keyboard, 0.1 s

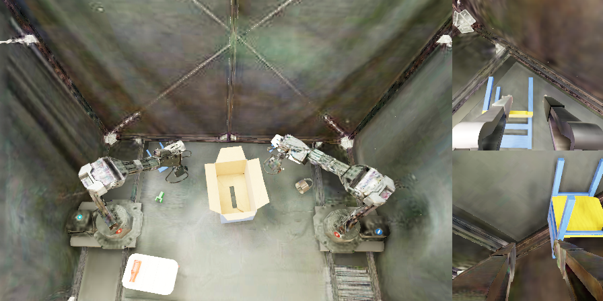R 298 1104 536, 24 94 25, -73 1 68, 28. L -276 1145 578, -42 71 56, 80 0 60, 39. Camera 1239, 1 90 44, 100 -1 0

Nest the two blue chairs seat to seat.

R> a4 f6 w8 k1 e1 j1 L> a3 f5 w4
